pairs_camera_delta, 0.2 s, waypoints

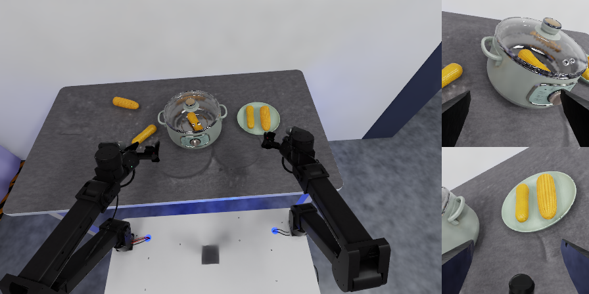R 201 -36 857, -25 -47 84, 89 22 39, 84. L -259 -9 811, 31 -56 77, 92 -1 -38, 88. Camera 860, -3 -55 -83

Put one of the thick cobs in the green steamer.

R: position x=+1 y=-17 z=+17 rotation rx=-3.1 ry=+3.4 rz=-2.6 grip=-1 | L: position x=+14 y=-27 z=+6 rotation rx=-2.7 ry=-2.4 rz=+4.0 grip=-6
